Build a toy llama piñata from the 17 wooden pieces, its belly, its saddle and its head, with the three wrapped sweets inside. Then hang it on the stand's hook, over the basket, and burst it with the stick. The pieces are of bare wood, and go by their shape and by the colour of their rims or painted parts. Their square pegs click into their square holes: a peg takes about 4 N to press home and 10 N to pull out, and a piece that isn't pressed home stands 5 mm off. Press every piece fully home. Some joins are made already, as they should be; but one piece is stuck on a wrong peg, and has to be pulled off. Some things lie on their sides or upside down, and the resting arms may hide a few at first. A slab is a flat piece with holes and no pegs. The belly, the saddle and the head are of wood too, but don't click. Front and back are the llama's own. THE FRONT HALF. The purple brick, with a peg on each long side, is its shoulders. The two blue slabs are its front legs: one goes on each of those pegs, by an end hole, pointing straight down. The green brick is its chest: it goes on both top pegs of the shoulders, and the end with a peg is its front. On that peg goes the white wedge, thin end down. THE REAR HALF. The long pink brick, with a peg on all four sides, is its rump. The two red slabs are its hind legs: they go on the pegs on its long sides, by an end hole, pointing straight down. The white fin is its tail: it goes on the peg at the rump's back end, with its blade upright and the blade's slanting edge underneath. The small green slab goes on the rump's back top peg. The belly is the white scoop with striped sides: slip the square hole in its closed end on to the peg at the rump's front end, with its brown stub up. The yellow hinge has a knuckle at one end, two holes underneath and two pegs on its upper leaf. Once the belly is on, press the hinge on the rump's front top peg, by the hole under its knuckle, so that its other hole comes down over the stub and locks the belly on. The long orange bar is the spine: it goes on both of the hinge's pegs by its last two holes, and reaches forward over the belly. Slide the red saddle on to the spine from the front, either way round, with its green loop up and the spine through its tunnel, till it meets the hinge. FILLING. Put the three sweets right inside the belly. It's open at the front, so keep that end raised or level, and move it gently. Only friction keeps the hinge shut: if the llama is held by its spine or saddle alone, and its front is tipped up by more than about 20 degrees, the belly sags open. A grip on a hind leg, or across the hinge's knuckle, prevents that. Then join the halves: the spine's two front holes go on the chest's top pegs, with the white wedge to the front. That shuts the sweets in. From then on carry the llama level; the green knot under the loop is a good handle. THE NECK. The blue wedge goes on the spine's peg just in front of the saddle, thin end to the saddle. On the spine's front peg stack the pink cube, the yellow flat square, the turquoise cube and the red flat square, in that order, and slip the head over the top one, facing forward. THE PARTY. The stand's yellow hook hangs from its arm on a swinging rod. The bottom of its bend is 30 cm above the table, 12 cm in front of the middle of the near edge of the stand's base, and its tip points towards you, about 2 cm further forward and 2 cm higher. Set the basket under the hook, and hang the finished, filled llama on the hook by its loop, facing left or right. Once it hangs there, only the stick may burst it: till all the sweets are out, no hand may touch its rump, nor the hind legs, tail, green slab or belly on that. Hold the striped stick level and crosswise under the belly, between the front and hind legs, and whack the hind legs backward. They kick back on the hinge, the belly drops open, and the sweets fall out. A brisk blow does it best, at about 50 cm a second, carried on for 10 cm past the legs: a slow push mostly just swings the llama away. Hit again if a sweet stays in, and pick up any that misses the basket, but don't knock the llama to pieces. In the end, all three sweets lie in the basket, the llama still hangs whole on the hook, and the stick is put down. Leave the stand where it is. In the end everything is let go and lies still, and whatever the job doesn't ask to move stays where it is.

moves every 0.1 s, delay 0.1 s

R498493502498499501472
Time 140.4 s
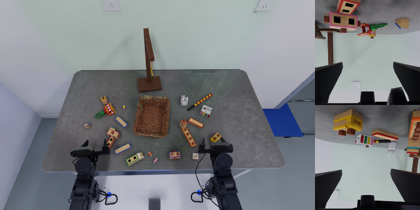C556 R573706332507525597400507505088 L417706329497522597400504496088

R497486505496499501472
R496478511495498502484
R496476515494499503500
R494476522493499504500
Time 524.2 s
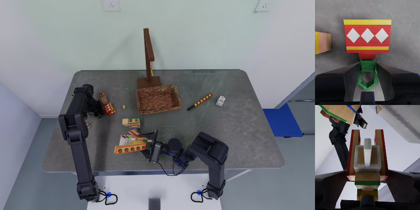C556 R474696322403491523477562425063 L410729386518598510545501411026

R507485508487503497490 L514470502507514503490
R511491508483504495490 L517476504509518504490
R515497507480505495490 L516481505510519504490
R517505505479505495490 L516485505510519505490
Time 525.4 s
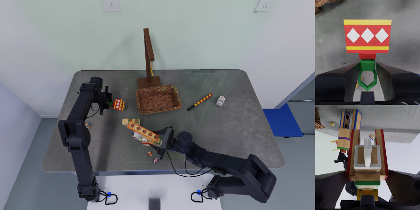C556 R493695326411525538463508407063 L428709388519593531484534407026

R522515494481508498490 L516482503513518507490
R523516493481509498490 L517481503513518507490
R523515493481509498490 L517482503514518507490
R523516491482509498490 L517482503514518507490
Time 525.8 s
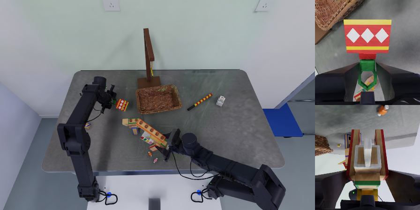C556 R501700325417537540452488413063 L434704388521590539461544419026

R523515490482509498490 L517481503514517507490
R517514494483509498490 L517481502514517507490
R510511500485509498490 L517482501515517507490
R504504502491505499490 L517482501515517508490
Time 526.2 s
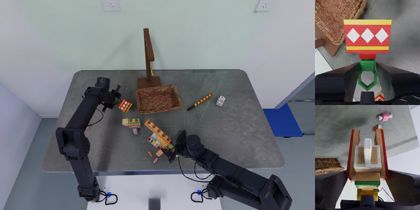C556 R509706323423550541441471424063 L441699387524585546442551436026

R500497502498502501490 L518481501515517508490
R498496501 L518481500515517508490
R498495501 L517482499516516508490
R498496501 L517482498516516507490
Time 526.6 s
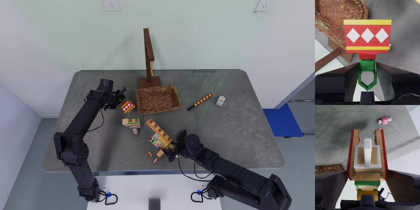C556 R510707323425553541438468428063 L447695386527580553426553458026

R498496501 L517482498516516507490
R498496501 L518481498517516507490
R498496501 L518481497517516508490
R498496501 L518481496517515508490
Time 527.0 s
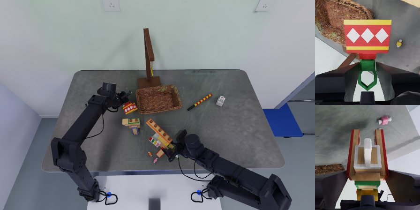C556 R510707323425553541438468428063 L453691383532574559415551483026

R498496501 L517482495517515508490
R499496500 L517483494518514507490
R499497500 L516482494518514507490
L516482494519514508490
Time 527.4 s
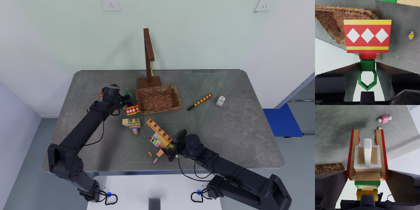C556 R510706323425552541438468428063 L459687379537567565410543507026

L516482493519514508490
L516483492519514508490
L516482491519513507490
L515482490519513507490
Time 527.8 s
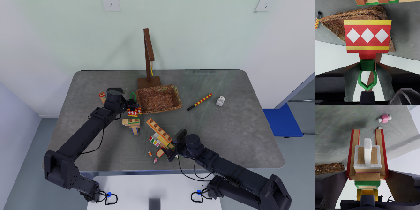C556 R510706323425552541438468428063 L465684375543559569410530530026

L515482489520513507490
L514482488520512507490
L514482487520512507490
L513482487521511507490
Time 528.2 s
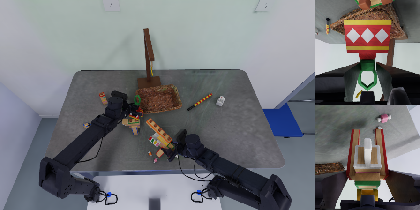C556 R510706323425551541439468428063 L470682370549550572414514549026

L512482486521511506490
L512482484521511506490
L512482484521511506490
L508484490515507504490
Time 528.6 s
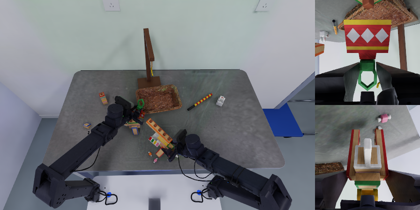C556 R510706323425551541439468428063 L474679363555539574422494562026

L508487492510504501490
L510490491508502500490
L510492491507502500490
L508490494507501500490
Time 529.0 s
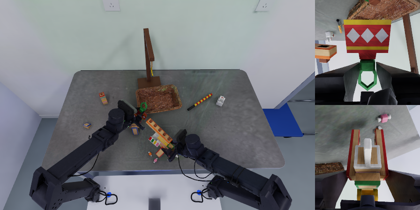C556 R509706323425551541439468428063 L478678359558535574426485566026

L506490495506501499490
L506490495506501499490
L505491495506501499490
L506490495506501499490
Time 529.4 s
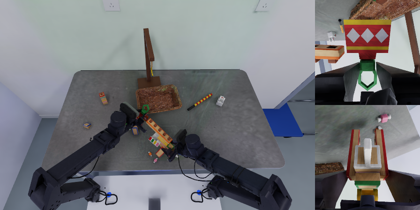C556 R509706323425551541439468428063 L480678357558534574427481566026

L505490496505501499490
L503490498504501498490
L501491500504501498490
L501491501504500498490
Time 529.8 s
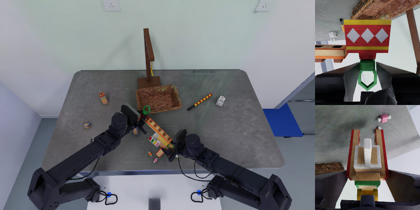C556 R510706323425551541439468428063 L481678355559533574428479566026

L502490501503500498490
L502490501503500498490
L501490500503501498490
L501490501503501498490
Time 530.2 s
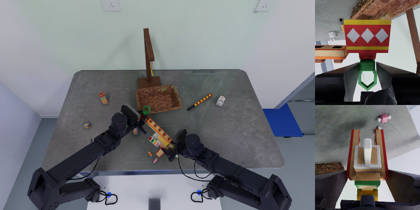C556 R510706323425551541439468428063 L481678355559532574428479566026

L501490501503500498490
L502490500503501498490
L502490500503501498490
L502490500503501498490
L502491500503501498490
L502491500503501498490
L502487500504501497490
L503484499505501497490
L503485499504501497490
L503487500504501497490
L502488501503501498490
L502488501503501498490
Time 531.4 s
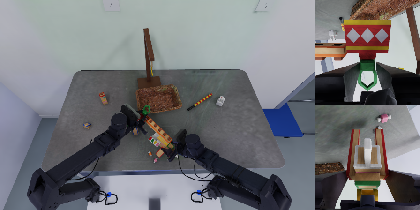C556 R510706323425551541439468428063 L481677355559531574428479566026

L502490500503501498490
L502491500503501498490
L502491500503501498490
L501491500503501498490
L502491500503501498490
L502491500503501498490
L502491500503501498490
L502491500503501498490
L502491500503501498490
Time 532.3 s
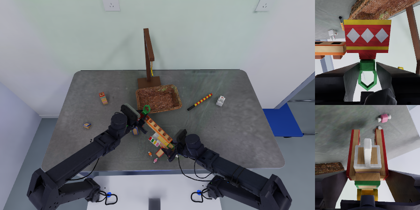C556 R510706323425551541439468428063 L481676355559531575428478566026

L501493500502501498490
L501495500
L501497500
L500497500
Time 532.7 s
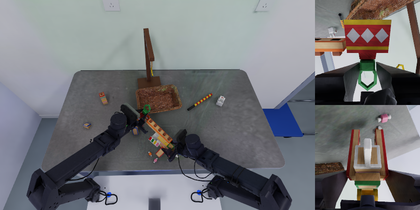C556 R510706323425551541439468428063 L482675355560528575428478566026

L500497500
L500497500
L500498500
L500498500
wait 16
L501500499
L502500498
L502500498
hold
L502502498
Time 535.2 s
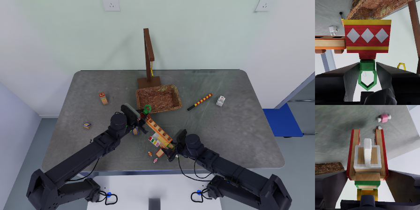C556 R510706323425551541439468428063 L483674355561528574429478567026

L504503496
L504503496
L503504496
L503505496
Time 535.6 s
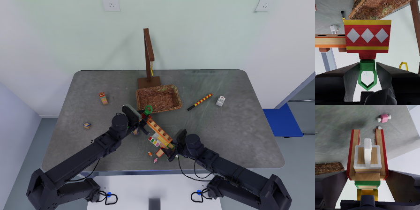C556 R510706323425551541439468428063 L484674353561527574429478567026

L503505496
L501504498
L500503500
L499504500
